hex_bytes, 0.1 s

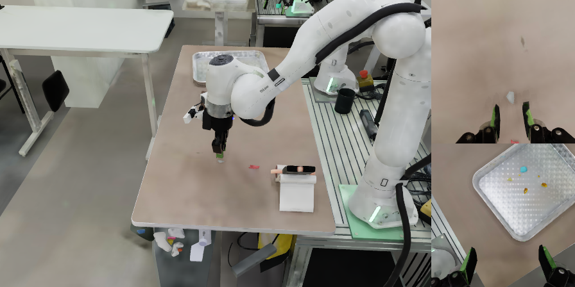R 267 619 1689, -28 90 -33, -85 -7 52, 87. L 21 822 938, 0 100 0, 26 0 96, 35. Camera 869, 0 64 77, 100 0 0

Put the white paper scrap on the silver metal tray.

8008008008008008000017FF80285B8008008009C3
